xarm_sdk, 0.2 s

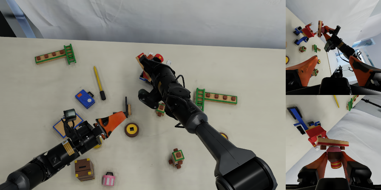R 486 -59 234, 84 25 -48, 17 72 68, 42. L 279 43 262, 62 -78 -1, -26 -22 94, 99. Camera -17 -42 989, 46 2 -89, 4 -100 0
right.set_servo_cartesian([486.1, -58.6, 233.9, 125.5, 33.9, 128.3])
right.set_gripper_position(355)
left.set_servo_cartesian([279.3, 43.0, 262.2, 90.7, -19.9, 38.1])
left.set_gripper_position(845)

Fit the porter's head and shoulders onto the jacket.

right.set_servo_cartesian([497.7, -60.0, 230.0, 132.7, 44.0, 134.1])
right.set_gripper_position(0)
left.set_servo_cartesian([279.4, 43.0, 262.2, 90.8, -19.9, 38.1])
left.set_gripper_position(850)
